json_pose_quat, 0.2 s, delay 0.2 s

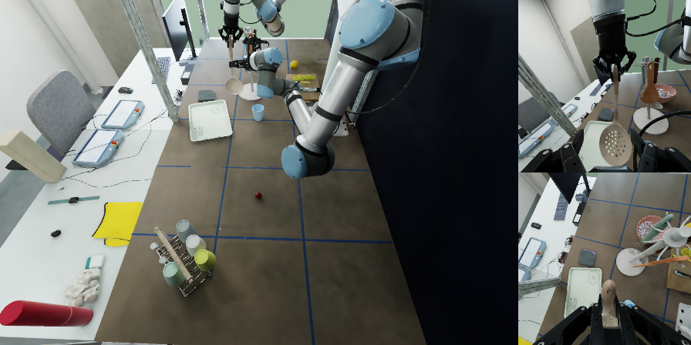R 581 -150 417, 17 -14 -98, -96 -26 -13, 25. L 526 37 399, 56 -68 -48, -83 -49 -28, 83. Camera 388 1139 999, 2 -58 -81, -100 -2 -1
{"right": {"position": [0.581, -0.150, 0.417], "rotation": [0.006, 0.787, -0.606, 0.111], "gripper": 0.025}, "left": {"position": [0.526, 0.037, 0.399], "rotation": [0.142, 0.708, -0.486, 0.492], "gripper": 0.083}}

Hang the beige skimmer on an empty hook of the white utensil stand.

{"right": {"position": [0.542, -0.203, 0.378], "rotation": [0.180, 0.627, -0.746, 0.137], "gripper": 0.000}, "left": {"gripper": 0.084}}
